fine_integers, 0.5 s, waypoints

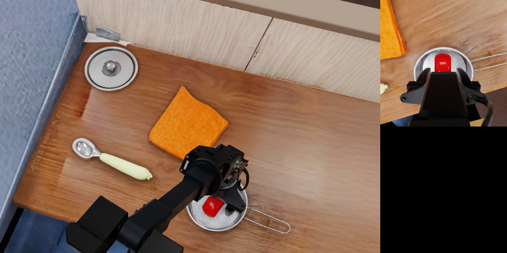R 271 -70 25, 0 0 -100, -38 -93 0, 48. Camera -15 -110 854, 44 14 -89, 30 -95 0
27146,-6992,2536,30823,-6051,-26,4778

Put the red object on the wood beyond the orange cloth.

27122,-6990,2470,30831,-6061,-37,0
